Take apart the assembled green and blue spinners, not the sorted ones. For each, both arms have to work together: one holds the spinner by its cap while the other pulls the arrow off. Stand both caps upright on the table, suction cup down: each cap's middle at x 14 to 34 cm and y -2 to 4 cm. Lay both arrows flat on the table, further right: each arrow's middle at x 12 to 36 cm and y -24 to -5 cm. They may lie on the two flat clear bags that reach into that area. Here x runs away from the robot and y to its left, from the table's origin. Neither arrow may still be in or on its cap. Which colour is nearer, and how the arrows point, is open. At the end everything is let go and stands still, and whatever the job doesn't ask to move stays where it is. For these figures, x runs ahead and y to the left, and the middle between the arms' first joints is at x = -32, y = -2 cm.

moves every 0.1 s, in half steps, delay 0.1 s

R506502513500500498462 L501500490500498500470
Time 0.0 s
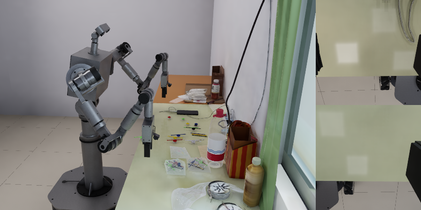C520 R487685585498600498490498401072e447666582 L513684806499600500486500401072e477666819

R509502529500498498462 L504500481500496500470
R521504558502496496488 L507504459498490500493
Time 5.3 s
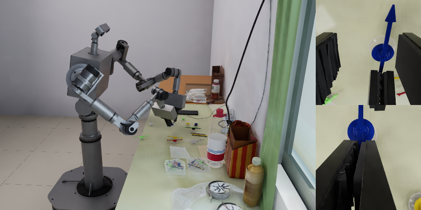C520 R519695694529586541583499444003e456665617 L522692703486597478585500447043e487646767

R491518513500494502500 L494520497
R498518504 L496518500e515500526
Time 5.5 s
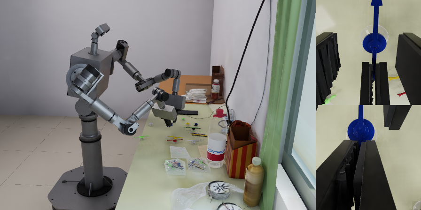C520 R518697695527587542585500447003e455666619 L521693702486597478585500447043e487646767

R498510500 L498510500e517498524
L499506506
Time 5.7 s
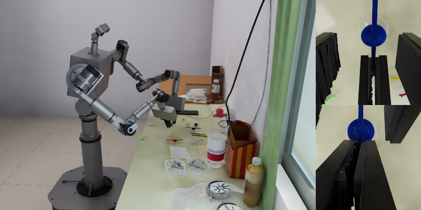C520 R518698696527587543585500447003e455666619 L521695701486596478585500447043e487646768

L496504502
L496502502
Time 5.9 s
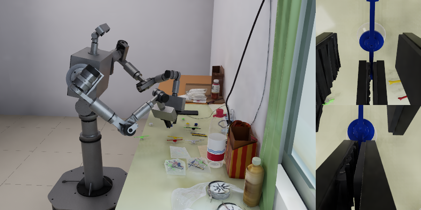C520 R518698696526587542585500447003e454666619 L521695702486597478585500447043e488646769

L496502502
L496504500
hold
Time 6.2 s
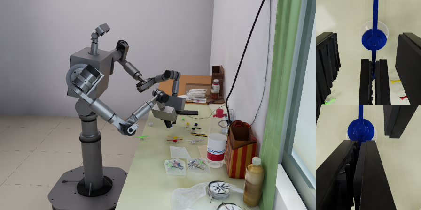C520 R518698696526587542585500447003e454666619 L521695702486597478585500447043e488646769

hold
hold
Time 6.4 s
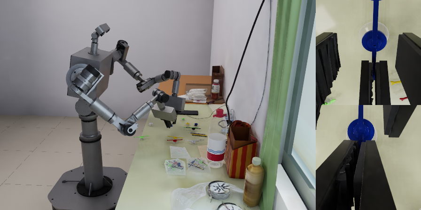C520 R518698696526587542585500447003e454666619 L521695702486597478585501447043e488646769

hold
hold
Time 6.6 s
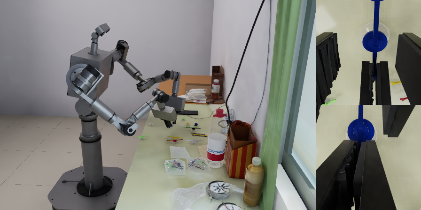C520 R518698696526587542585500447003e454666619 L521695702486597478585501447043e488646769

L504510498500500500493
L507518495500500500493
L506522497
